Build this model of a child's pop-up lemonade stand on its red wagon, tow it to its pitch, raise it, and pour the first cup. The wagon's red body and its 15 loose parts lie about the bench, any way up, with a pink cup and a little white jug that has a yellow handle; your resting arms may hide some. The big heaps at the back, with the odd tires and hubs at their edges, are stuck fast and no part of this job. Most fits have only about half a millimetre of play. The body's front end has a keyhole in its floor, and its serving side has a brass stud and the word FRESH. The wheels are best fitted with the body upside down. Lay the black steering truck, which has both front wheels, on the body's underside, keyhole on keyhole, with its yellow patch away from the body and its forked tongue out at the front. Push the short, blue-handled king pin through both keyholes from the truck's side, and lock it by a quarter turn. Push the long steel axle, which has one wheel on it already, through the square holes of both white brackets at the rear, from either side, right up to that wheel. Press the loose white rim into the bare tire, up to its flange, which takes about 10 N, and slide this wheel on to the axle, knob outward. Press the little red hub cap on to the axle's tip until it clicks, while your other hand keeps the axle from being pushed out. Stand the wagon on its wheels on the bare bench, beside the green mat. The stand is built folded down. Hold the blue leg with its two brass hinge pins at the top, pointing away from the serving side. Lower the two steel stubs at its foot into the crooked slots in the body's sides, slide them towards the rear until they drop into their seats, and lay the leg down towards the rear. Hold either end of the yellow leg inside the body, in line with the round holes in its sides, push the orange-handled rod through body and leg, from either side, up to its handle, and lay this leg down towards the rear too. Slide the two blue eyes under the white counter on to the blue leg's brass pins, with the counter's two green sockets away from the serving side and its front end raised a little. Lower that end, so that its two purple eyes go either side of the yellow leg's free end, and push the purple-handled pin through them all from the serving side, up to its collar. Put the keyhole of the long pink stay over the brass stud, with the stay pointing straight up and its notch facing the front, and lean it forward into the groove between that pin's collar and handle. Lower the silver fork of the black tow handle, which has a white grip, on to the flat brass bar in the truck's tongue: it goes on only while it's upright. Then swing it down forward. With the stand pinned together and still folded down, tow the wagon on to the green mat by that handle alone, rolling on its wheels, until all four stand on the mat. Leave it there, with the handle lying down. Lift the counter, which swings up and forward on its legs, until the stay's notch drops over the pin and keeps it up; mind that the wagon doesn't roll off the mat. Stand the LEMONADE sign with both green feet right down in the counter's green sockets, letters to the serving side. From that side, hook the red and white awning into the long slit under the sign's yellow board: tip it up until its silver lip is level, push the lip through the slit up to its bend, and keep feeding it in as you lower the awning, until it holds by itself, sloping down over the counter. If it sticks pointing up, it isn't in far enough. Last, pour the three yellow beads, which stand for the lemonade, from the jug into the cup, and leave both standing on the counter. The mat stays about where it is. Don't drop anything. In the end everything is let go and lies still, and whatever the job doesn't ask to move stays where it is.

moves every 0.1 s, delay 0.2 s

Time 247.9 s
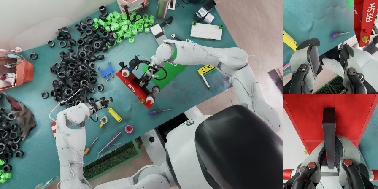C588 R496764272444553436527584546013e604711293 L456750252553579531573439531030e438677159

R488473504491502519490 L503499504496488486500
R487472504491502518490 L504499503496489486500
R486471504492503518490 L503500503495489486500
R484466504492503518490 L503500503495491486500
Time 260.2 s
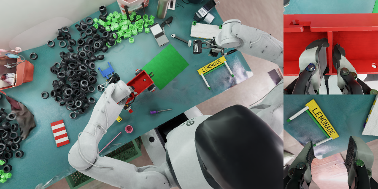C588 R594757320498600499503501600050e662685282 L481783264512599505581487557005e443684197

L493522500498506508495e511498521
L492515501498504506495
L493513503500502504495
Re498489501 L494512503501501503495
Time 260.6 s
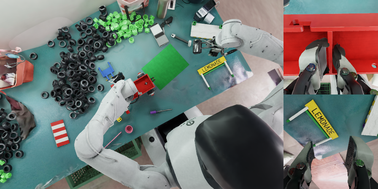C588 R594756320498600500503500600050e662683282 L481790264503600499587498550005e447684206

Re498488501 L495512501
R501498502 L495511501
L495510502e504498507
L494510502e505496508
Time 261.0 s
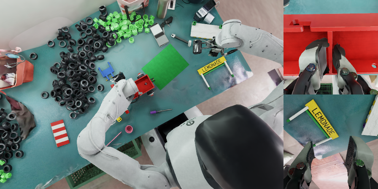C588 R594756320498600500502500600050e662681282 L481794264502600499587499549005e449685208

L493508503501501503495
Re497489501 L492507503501500503495
Re497489501 L494505502
R501499501 L495503502
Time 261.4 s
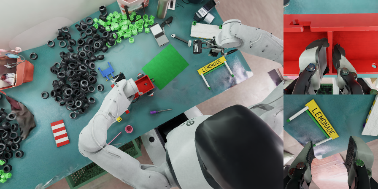C588 R594757320498600499503501600050e662680282 L481796264502600498587499549005e450685210

L495502502
L495502502
L495502501
L497502501
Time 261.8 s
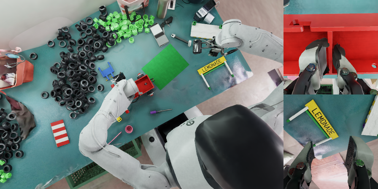C588 R594756320498600500503500600050e661678282 L481797264501600499587500549005e450685210

hold
hold
hold
hold
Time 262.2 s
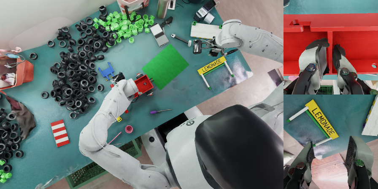C588 R594756320498600500503500600050e661678282 L480797264500600499587500550005e450685210

L500503500501500499495
L501505501
L500506500500499498495
L501506501
L501505501
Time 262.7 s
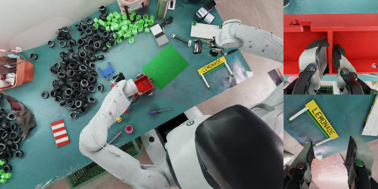C588 R594756320498600500503500600050e661678282 L480799264502600500587499549005e450686210

L501503501
L501502501e502496504
L501503501e502495504
L499503500
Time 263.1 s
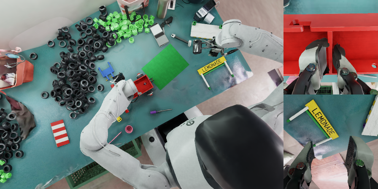C588 R594756320498600500503500600050e661678282 L480801265503600500586498550005e450687210

L498504499
L500500500
hold
hold
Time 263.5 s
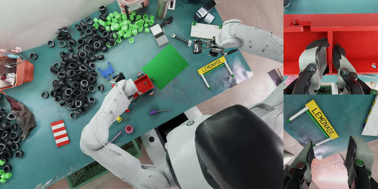C588 R594756320498600500503500600050e661678282 L481801265503600500587498550005e451686211

hold
hold
L499501499500500500518
L500501499500500500518
L500501499500500499514
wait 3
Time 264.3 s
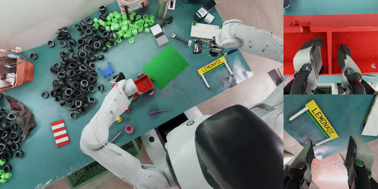C588 R594756320498600500503500600050e661678282 L481801265503600500587497550022e451685211

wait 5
L499483500
L499466500
L491454509504500502540
L484452515507500504540
L477467520509500506540
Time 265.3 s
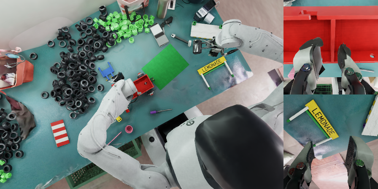C588 R594756320498600500503500600050e661678282 L479791265502600501587497550034e449680208

L474484523510500506540
L475492520509500505538
L472495521509500506524
L471497522510500507509
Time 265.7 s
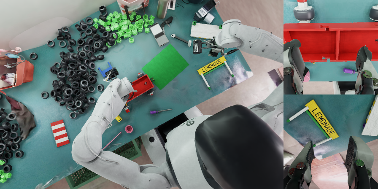C588 R594756320498600500503500600050e661678282 L469781274494599514587498550094e446675204

L471499521510499506500
L472504520510499506500
L471507520510499507500
L475507517509500506500
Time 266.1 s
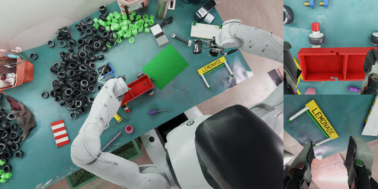C588 R594756320498600500503500600050e661678282 L457781283485594529587499550102e446676203

L483518512508500504500
L489530507507499504500
L493533503505499504500
L498521503503500502500
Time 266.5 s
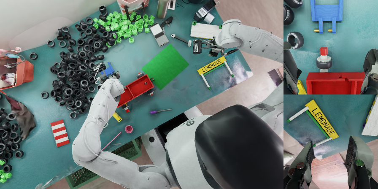C588 R594756320498600500503500600050e661678282 L448788289477588541587499550102e445682203

L498516503503500501500
L497516505503500502500
L498517502502500502500
L499513503502500501500
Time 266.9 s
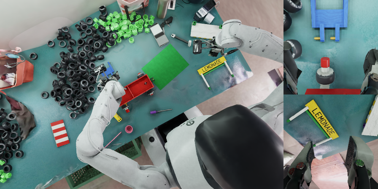C588 R594756320498600500503500600050e661678282 L446796290474586545586500550102e447689204

L499510502502500501500
L499507503
L500507502502500501500
L500506503e501510498
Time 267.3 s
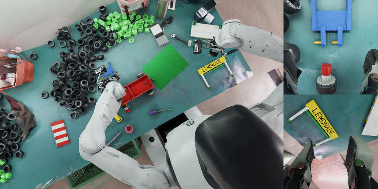C588 R594756320498600500503500600050e661678282 L445801291473584547586500550102e448693205

L500507502501500500500
L499506502502500500500
L499503501
hold
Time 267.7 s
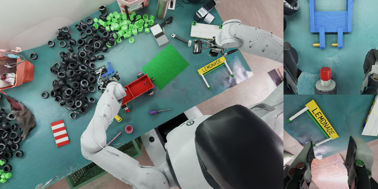C588 R594756320498600500503500600050e661678282 L445803291472582549587500550102e448696205

L501499502
L501499502
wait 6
L497509506
L495517511
L494518510498500500500
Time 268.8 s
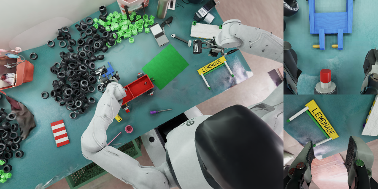C588 R594756320498600500503500600050e661678282 L444804293472582550587499550102e449698206

L495515508
L496509505
L497508502
L496508503
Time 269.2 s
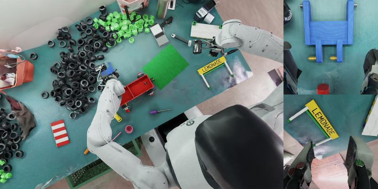C588 R594756320498600500503500600050e661678282 L443810297472583549587500550102e453702210

L497508503
L497507502
L498507502
L497507503
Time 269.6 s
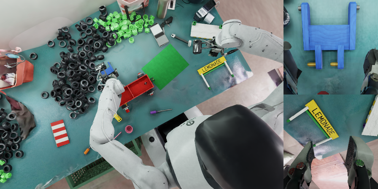C588 R594756320498600500503500600050e661678282 L442813298472583549587500550102e455704211

L498506502
L499503500
hold
hold
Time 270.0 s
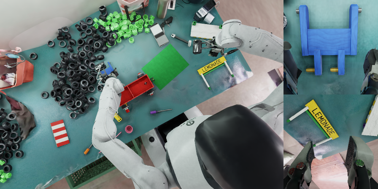C588 R594756320498600500503500600050e661678282 L441815300472583549587500550102e457706212

hold
L499503500
L499504501
L498504502
L498504502
L498504501
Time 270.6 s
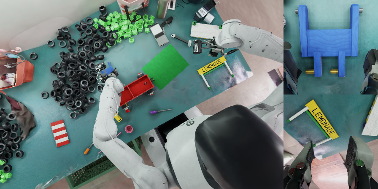C588 R594756320498600500503500600050e661678282 L441816300472583549587500550102e458707213

L499504501
L499502501
hold
hold
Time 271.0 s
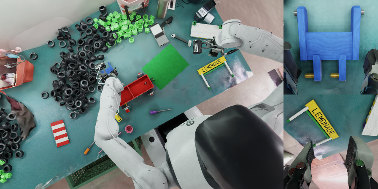C588 R594756320498600500503500600050e661678282 L440817301472583549587500550102e459708214

hold
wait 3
L500500500500500501460
L500500500500500501460
L500500500500500500460
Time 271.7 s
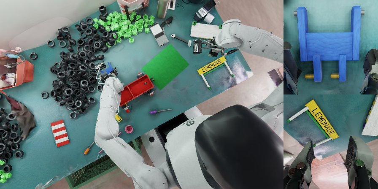C588 R594756320498600500503500600050e661678282 L440817301472583549587500550091e459708214

L500500500500500500460
L500500500500500500460
hold
hold
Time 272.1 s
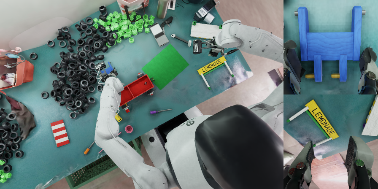C588 R594756320498600500503500600050e661678282 L440817301472583549587500550090e458706213

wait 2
L501480500
L503461500
L511447504500505500490
L521445505499510499490
L525444506499512499490e483465487
L524444505499511499490e486468486
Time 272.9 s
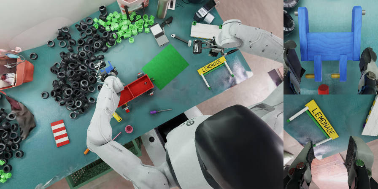C588 R594756320498600500503500600050e661678282 L445800300476584548590501544090e452695210

L530450506499511498490
L535455507500512499490
L536474506500512500490
L536491504500511500490
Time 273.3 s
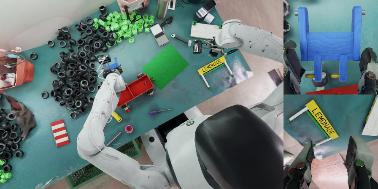C588 R594756320498600500503500600050e661678282 L457780302485585550596500528090e448684208

L538500503499510500490
L525499502499506500490
L525498503499507500490e503505504
L530498504500508500490e503507505
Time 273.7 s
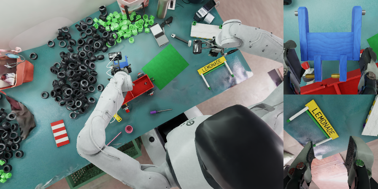C588 R594756320498600500503500600050e661678282 L471778303492586550599501515090e450681210

L540500504500509498490
L527500502500507499490
L525499503500507499490
L531499504500508499490
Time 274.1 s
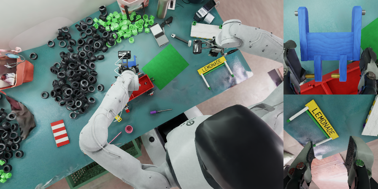C588 R594756320498600500503500600050e661678282 L482778304498586551600500504090e452682213

L538499504500510500490
L526499503500507500490
L526499503501507499490e505506506
L531498504501508500490e507507507
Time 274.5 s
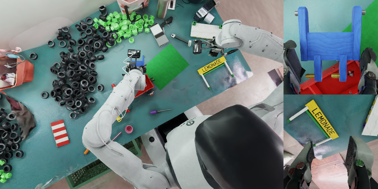C588 R594756320498600500503500600050e661678282 L495778305504586550600500493090e455682217

L539500503500510499490
L526499502500507499490
L523499503501506499490
L530499505501508500490
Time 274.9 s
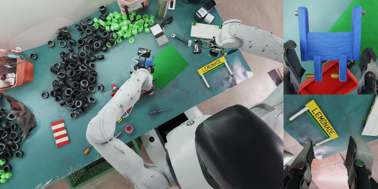C588 R594756320498600500503500600050e661678282 L507778306510586550598499481090e458684220

L539499504501510499490
L525499503501506499490e508506506
L518510503501505500490e507513505
L521522503502507500490
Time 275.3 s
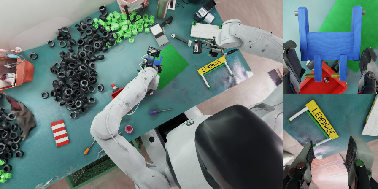C588 R594756320498600500503500600050e661678282 L519778307517585549595499470090e463686224

L526525501501508499490
L520529500500507499490
L515531502501507500490
L514535501501506500490
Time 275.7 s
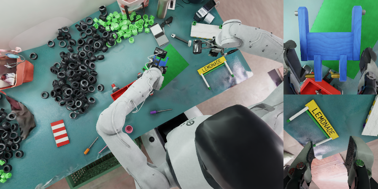C588 R594756320498600500503500600050e661678282 L528787309523584549592499460090e467692227

L510523501501504500490
L509523500501504500490
L510525502501505500490e512522500
L511527499500504500490e513523499
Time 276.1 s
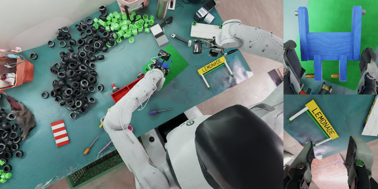C588 R594756320498600500503500600050e661678282 L532798309526583549588500453090e473700229

L510521501501503499490
L507513501
L502512500
L501511501
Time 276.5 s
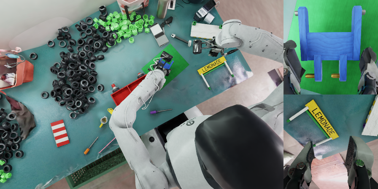C588 R594756320498600500503500600050e661678282 L536807309529583548586500448090e478706229

L501510500
L501509500
L501508501500501500490
L501507501
